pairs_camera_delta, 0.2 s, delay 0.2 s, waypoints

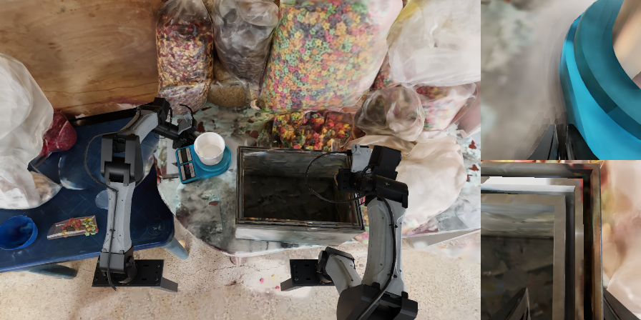R 323 52 841, -2 -8 100, 100 2 3, 47. L -170 -70 1087, 79 33 51, 6 79 -60, 8. Camera 943, 2 -47 -88

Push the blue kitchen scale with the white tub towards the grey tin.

R: position x=+1 y=-1 z=+0 rotation rx=+0.1 ry=-0.2 rz=-0.5 grip=+1 | L: position x=+12 y=-26 z=-3 rotation rx=+7.9 ry=-0.2 rz=+0.2 grip=+1
